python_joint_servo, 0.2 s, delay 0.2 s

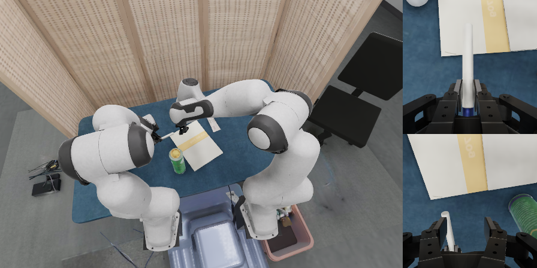R joints -4 11 42 -129 12 141 54, 415 123 185, -9 25 -96, -95 -33 0, 44. L joints -5 -5 10 -157 -51 151 72, 404 248 121, 17 -38 -91, -91 -41 0, 13. Camera -186 43 1126, 51 -3 -86, -9 -100 -2
right.servo_j([-0.064, 0.184, 0.734, -2.249, 0.210, 2.461, 0.949])
right.gripper.move(0.044)
left.servo_j([-0.079, -0.086, 0.176, -2.746, -0.888, 2.632, 1.251])
left.gripper.move(0.013)

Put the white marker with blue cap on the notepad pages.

left.servo_j([-0.108, -0.121, 0.142, -2.774, -0.880, 2.632, 1.231])
left.gripper.move(0.000)
